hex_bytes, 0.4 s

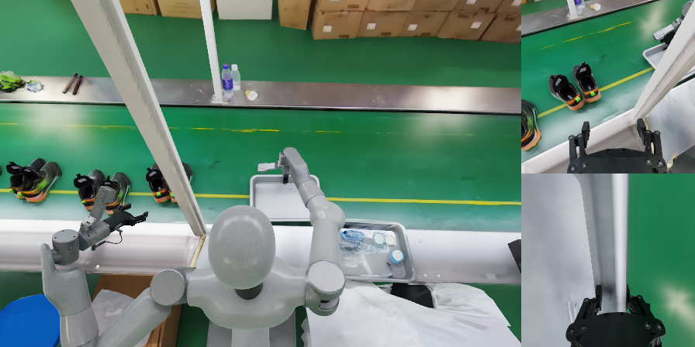R 140 1252 772, 0 98 20, -1 -20 98, 30. L -434 908 419, 35 60 72, 91 -3 -42, 70. Camera 1253, 1 84 54, 100 -1 0

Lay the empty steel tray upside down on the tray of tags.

81683774D71F8097F3FFF800800800800800800000
